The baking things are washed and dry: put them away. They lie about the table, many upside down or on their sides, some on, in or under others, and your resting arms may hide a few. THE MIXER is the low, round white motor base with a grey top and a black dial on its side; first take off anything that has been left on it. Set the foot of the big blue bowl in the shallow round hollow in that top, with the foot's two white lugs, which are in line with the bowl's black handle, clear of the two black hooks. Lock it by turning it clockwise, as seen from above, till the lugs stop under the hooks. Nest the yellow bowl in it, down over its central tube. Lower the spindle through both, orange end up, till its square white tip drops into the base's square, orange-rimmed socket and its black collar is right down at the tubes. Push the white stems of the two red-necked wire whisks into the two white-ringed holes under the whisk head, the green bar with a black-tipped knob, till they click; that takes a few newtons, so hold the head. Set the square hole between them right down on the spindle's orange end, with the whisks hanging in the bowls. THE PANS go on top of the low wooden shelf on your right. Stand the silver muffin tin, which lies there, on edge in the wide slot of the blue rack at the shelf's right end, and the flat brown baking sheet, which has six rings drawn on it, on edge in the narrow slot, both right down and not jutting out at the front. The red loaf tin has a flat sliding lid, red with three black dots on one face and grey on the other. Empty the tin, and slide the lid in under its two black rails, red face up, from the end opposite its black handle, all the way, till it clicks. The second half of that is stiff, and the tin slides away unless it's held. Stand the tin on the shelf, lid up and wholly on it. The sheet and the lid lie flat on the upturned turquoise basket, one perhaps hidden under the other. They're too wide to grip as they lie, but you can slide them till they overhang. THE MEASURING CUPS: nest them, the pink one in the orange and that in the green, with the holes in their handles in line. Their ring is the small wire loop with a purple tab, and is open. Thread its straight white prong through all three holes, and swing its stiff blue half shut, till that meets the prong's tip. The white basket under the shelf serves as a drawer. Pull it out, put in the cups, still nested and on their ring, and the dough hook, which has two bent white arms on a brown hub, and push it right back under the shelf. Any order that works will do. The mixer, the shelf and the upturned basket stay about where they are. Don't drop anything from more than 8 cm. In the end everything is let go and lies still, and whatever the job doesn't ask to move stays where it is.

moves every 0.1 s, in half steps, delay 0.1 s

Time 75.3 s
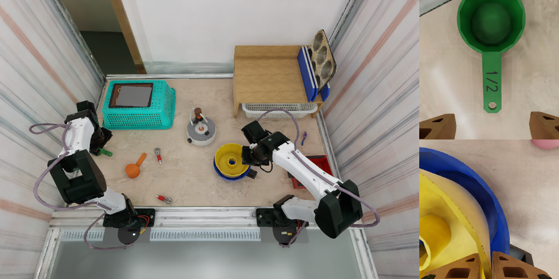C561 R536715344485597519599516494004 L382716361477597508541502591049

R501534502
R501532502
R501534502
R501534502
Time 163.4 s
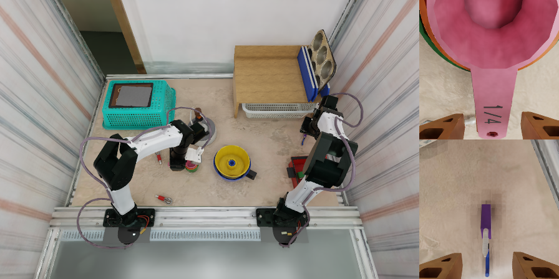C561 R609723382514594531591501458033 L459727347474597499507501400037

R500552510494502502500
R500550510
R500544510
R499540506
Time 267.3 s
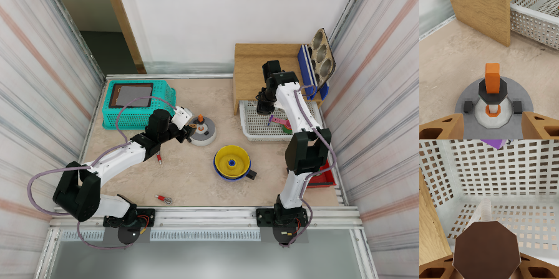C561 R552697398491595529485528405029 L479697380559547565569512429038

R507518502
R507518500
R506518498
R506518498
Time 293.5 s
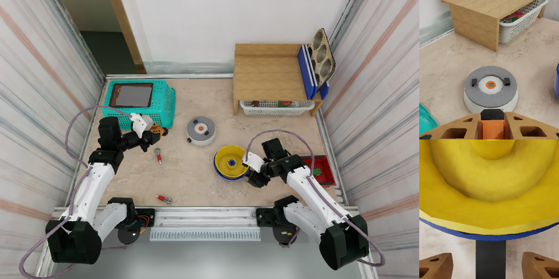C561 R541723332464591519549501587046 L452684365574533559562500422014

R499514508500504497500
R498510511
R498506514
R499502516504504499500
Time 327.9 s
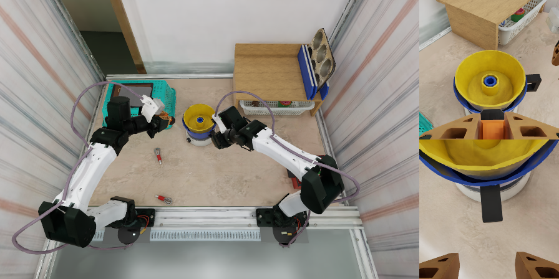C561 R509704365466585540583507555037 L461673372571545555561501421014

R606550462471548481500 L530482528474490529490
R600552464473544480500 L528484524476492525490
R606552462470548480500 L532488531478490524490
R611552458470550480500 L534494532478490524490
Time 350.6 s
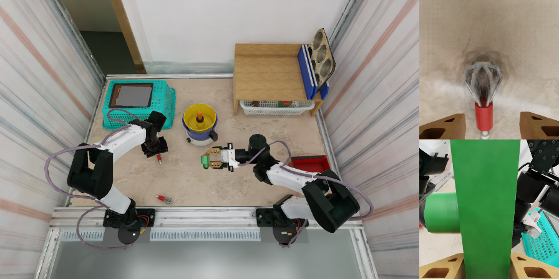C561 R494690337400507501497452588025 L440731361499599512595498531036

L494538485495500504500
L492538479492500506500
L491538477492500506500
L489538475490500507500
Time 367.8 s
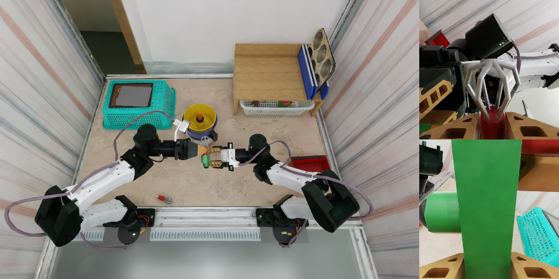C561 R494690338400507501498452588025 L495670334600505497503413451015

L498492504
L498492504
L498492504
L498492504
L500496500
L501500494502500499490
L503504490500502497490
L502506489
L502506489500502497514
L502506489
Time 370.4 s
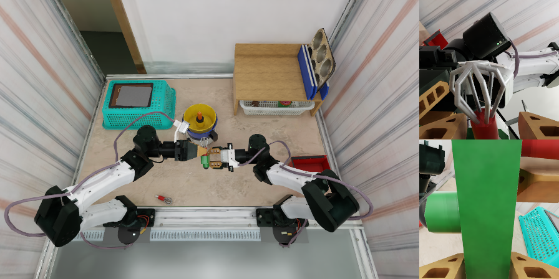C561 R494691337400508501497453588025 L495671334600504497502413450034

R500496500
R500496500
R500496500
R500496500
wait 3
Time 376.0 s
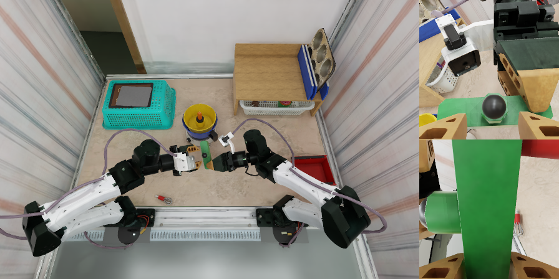C561 R496692331404528493521585548025 L490681335589531534516548414034

L519506509
L517506510
L514506509
L513508508494498499500
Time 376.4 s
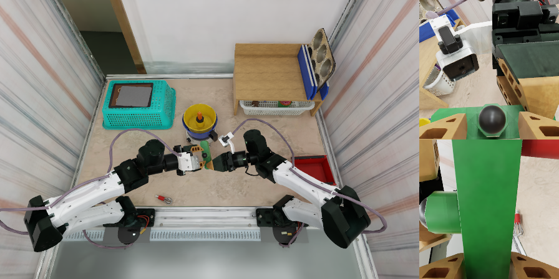C561 R496692331404528493521585548025 L493682335589531534516548414034

L512510506493498500500
L512514503494498502500
L511512502494498502500
L507506502
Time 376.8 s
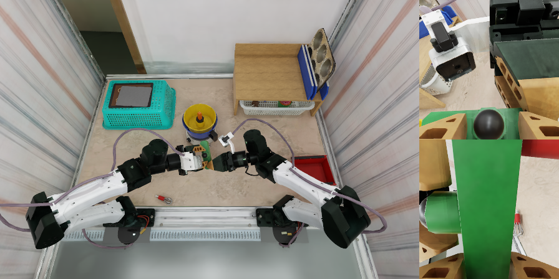C561 R496692331404528493521585548025 L494684336589533533515547413034

L504502505
L501500504
L502500503
L502500503
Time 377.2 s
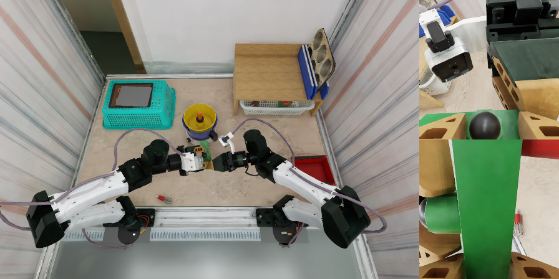C561 R496692331404528493521585548025 L495684336588533533515547413034

L502500503
hold
hold
hold
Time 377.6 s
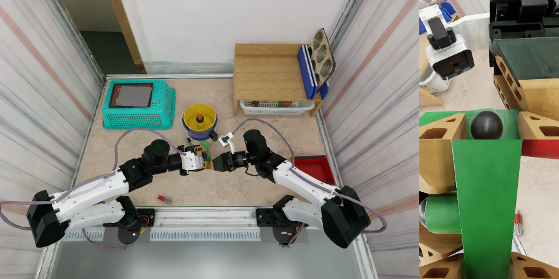C561 R496692331404528493521585548025 L495685336588533534516545412034

hold
L502496499
L502496499
L502496499
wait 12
L500500500500502500490
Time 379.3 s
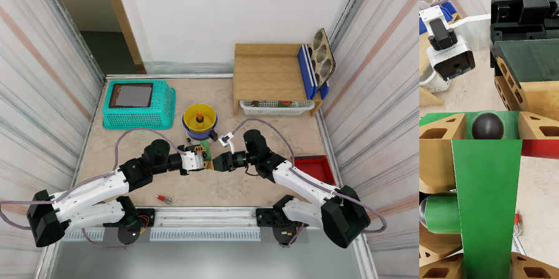C561 R496693331404528493522585548025 L495684336588533534517545413034

L500500500500502500490
L500500500500502500494
hold
hold
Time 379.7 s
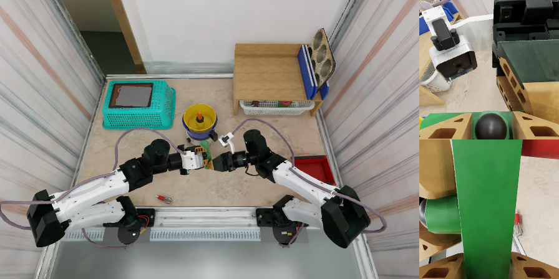C561 R496693331404528493522585548025 L495684337588533535517546413025

hold
L500502497500502500476
L501502494500502500476
L499502496498502501479
L499502496498502501479
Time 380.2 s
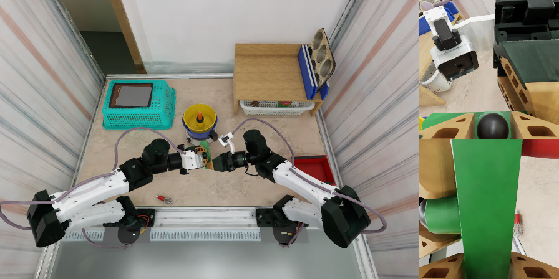C561 R496693331404528493521585548025 L495684337588533535518546413022

L499502496500502500479
L499502496
L499502496
L499502496
L499502496
L500502497
L500502497
L500502497
L500502497
L500502497
L500502497
L500502497
L500502497
L500502497
L500502497
L500502497
L500502497
L500502497
L500502497
hold
L500502497
L500502497
L500502497
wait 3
R500500500500500500515
R500500500500500500515
R500500500500500500513
L496502508
L497502510498494501490
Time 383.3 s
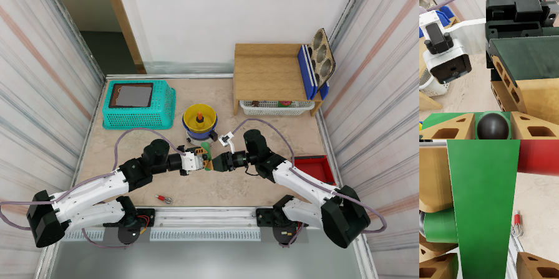C561 R496692331404528493521585548038 L495684335589533532515546412022

L497502510498494501490
L497502510498494501490
L497502510498494501490
L497502510
L499502508
L499502508
L499502508
L498502507
L498502507
L498502507
L498502507
L498502507
L499500506
hold
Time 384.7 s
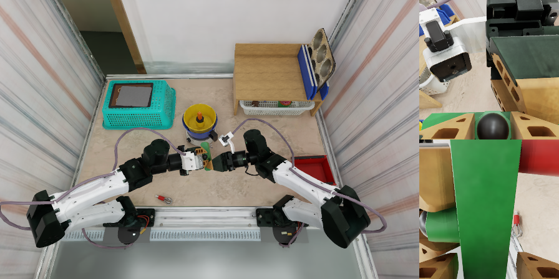C561 R496692331404528493521585548038 L495684336589533533515545412022

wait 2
L501496502
L500496500
L500496500
L500496500
L500496500
L500496500
L500496500
L500496500
L500496500
L500496500
R522496499 L500496500
R543490501 L500496500
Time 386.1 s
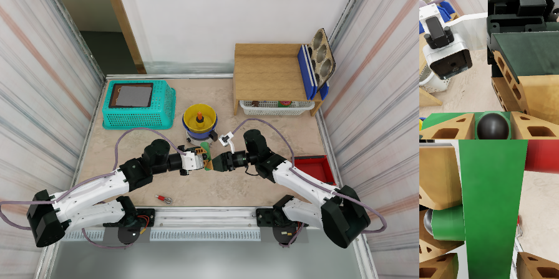C561 R496692331404528493522585548038 L495685336588534533516545412022

R563486498 L500496500
R568482488 L500496500
R546506469505486489500 L498484521487504492490
R526530454507480480500 L496472545474508484490
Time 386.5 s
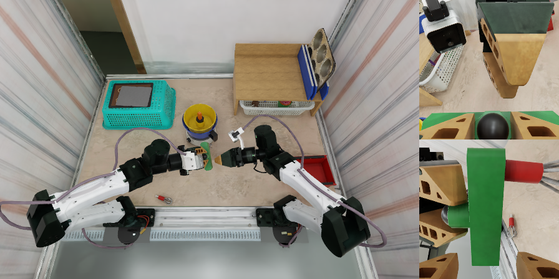C561 R505689335404528499524584549038 L495685336588534533516544412022

R506552444510478473500 L496462562463512480490
R497562442510478470500 L500452557457518475490
R493568450512482466500 L506448542454526471490
R492566459516486464500 L506446535453530470490
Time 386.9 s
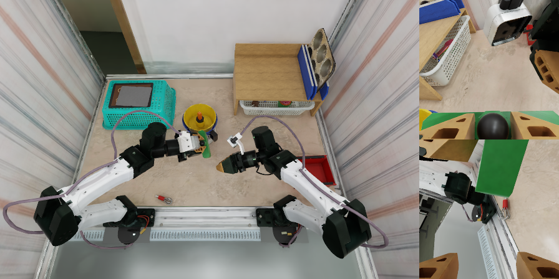C561 R505693328408537491526579555038 L493682349590532529521528406022

R488564467517486463500 L506448535454530471490
R484564472517488463500 L505448534456528470490
R473564477518488460500 L503450528463526473490
R463564477519488459500 L501454524467524475490
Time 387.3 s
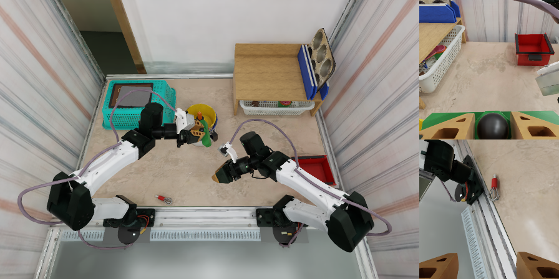C561 R501700322415552486532570564038 L492676358595526516516503401022

R450558482522488459500 L500458517473522477490
R442554488525490459500 L502464513479520481490
R460542500519496469500 L502474503488516487490
R457538502519498469500 L501478502493512490490
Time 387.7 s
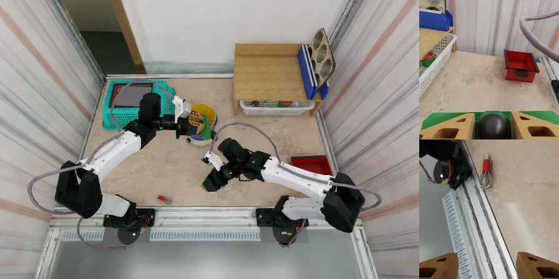C561 R491707317427567483535557574038 L493672363598519508510487401022

R451538501518496467500 L500482500494510492490
R455536496516496471500 L500486503497508492490
R455540493516494468500 L498490504498506494490
R456546495516496464500 L497492502499506496490
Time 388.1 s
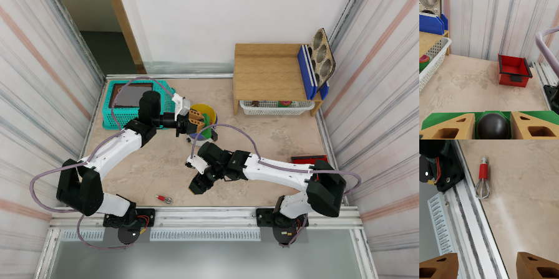C561 R480709317436575486537546581038 L493671363599516505508484402022

R462540496514496468500 L497494502500506497490
R461544494514494465500 L498494501500506497490
R463548490516494461500 L498496501
R469544491516494464500 L500496500
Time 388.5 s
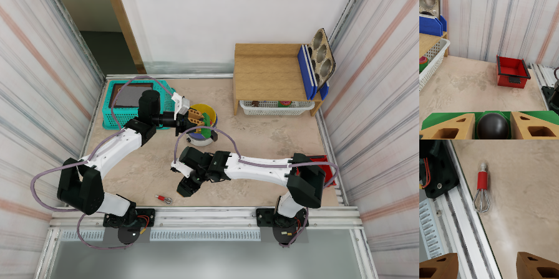C561 R469712316445583489538536585038 L493670363599515503506483402022

R472548488516492464496
R482548493516492461500
R481544494516492464500
R489546491514492465500
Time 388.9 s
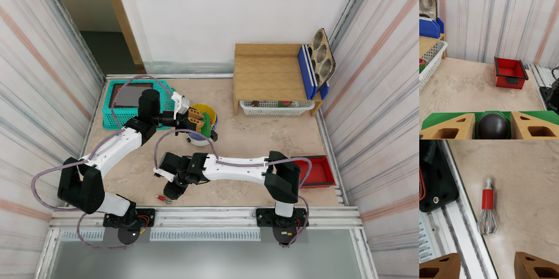C561 R459714314454588493537527589035 L493669363599515502504484401022

R502544493512492466500
R505542496512492469500
R509540496510494470500
R514540495510494473500
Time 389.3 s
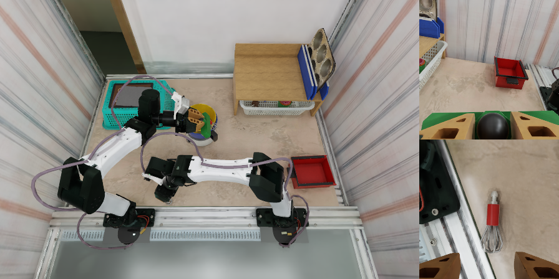C561 R453716313461592496536520591035 L493669363599515502504484401022

R515538494508494474500
R515538494508494474500
R514536495507494475500
R516536495507494475500
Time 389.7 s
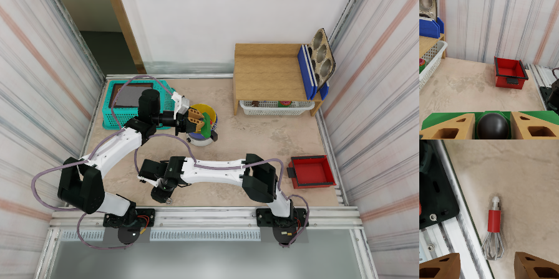C561 R450717312465594497536516592035 L493669363599515502504484401022

R521536495505494476500
R525534497506494478500
R526534496505496479500
R528532497506496481500
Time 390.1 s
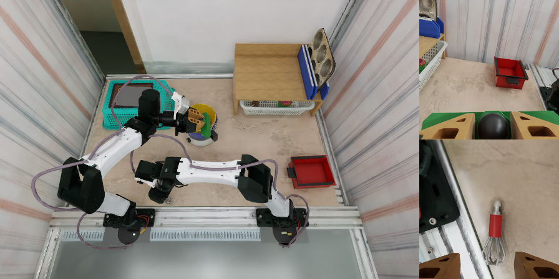C561 R448718312467594498535514592035 L493669363599515502504484401022

R526532496504496482500
R526532496504496482500
R526532496504496482500
R522528496504496485500
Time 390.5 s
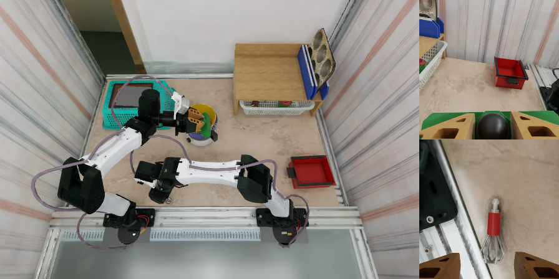C561 R449719312469595499535513593035 L493669363599515502504484401022

R517518500503498490500
R511508502
R506504501
R504504499
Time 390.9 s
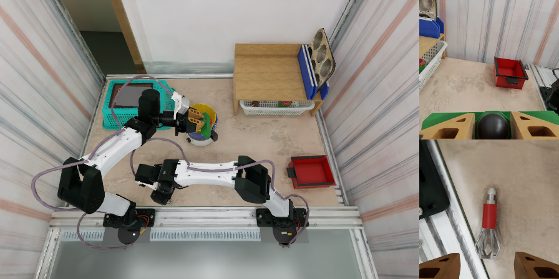C561 R451721312474597500535509593035 L493669363599515502504484401022

R504502499
R503502498
R504504499
R503502498
hold
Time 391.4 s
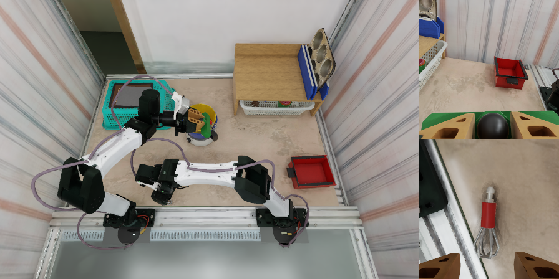C561 R452722312475597500535509593035 L493669363599515502504484401022

hold
R499496498
R499496498
R497496500
R497494500
R497494500
R497494500
R497494500
R497494500
R487512502500504503500
R478528504501510502500
R472544503500512500500
R468560504502510499500
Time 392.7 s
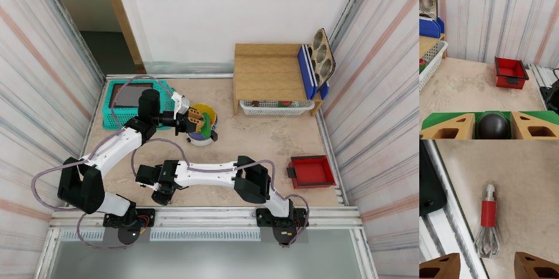C561 R452723311475597500536509593035 L493669363599515502504484401022

R472556506500508497500
R473548507502506499500
R472538508502506503500
R469532508502506503500
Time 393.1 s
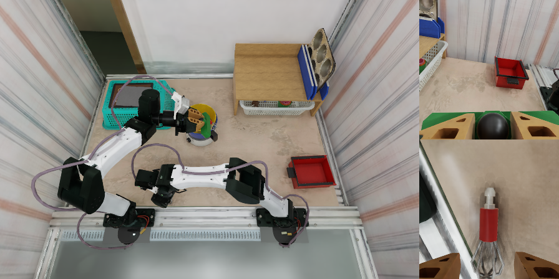C561 R451730311479598500538508592035 L493669363599515502504484401022

R470532507502504503500
R472532506
R473528507501504504500
R476526508501504504500
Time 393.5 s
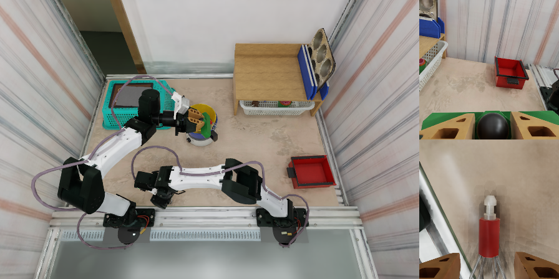C561 R450734311480598500539508592035 L493669363599515502504484401022

R479526508
R482530506501504502500
R486530505
R489530505
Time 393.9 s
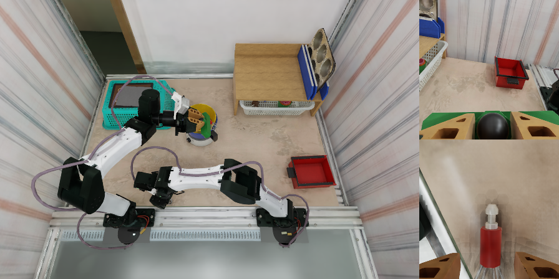C561 R448735311478598500539508592035 L493669363599515502504484401022

R489526505
R489524505
R491524504
R491524504
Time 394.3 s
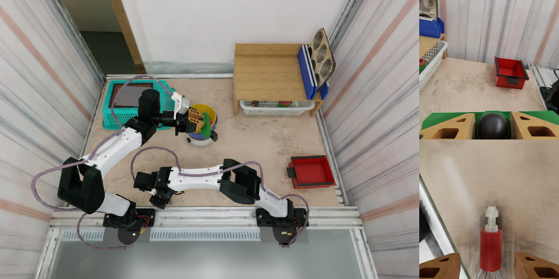C561 R448736311478598500539508592035 L493669363599515502504484401022

R492520503
R494510505
R495506504
R495506504
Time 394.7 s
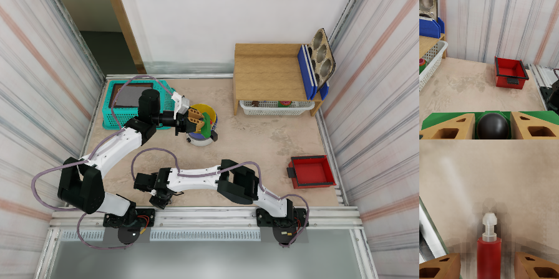C561 R448738311478598501540508591035 L493669363599515502504484401022

R497504502
R497506502
R498506501
R500504500
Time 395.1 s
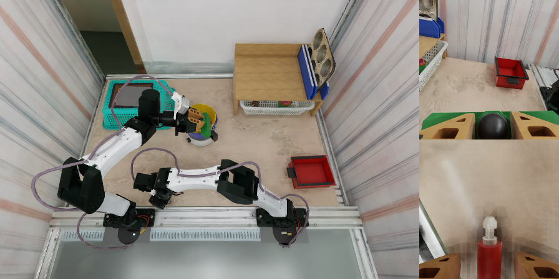C561 R447738312478597501540508591035 L493669363599515502504484401022

R503504500
R503504500
R504500499499500498486
R506496498499500498486
R505496496499500498472
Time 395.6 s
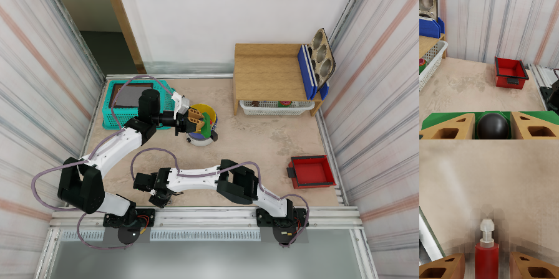C561 R447738312478597503541507591022 L493669363599515502504484401022

R506494495497500500479
R505494494497498500487
R505494494497498500487
R505494494497498500487
R506494495
R506494495
R505494494
R505496494
R505496494
R506496495
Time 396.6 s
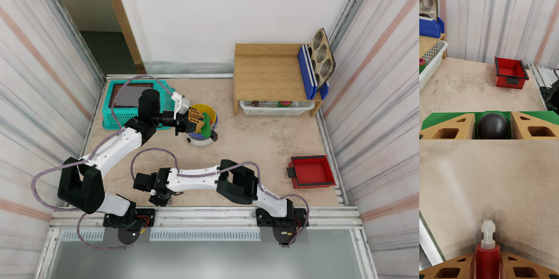C561 R447738312478597503541507591015 L493669363599515502504483401022

R505496496
R505496496
R505496496
R505496496
R505496496
R503496498
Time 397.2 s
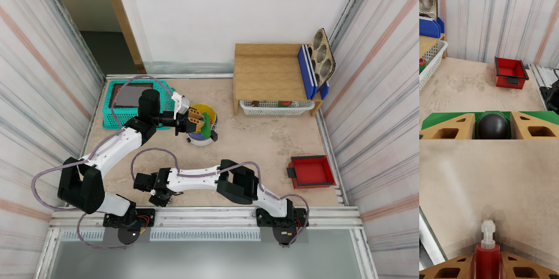C561 R447738312478597502540507591015 L493669363599515502504483401022

R504496499
R503496500
R503496500
R500496503
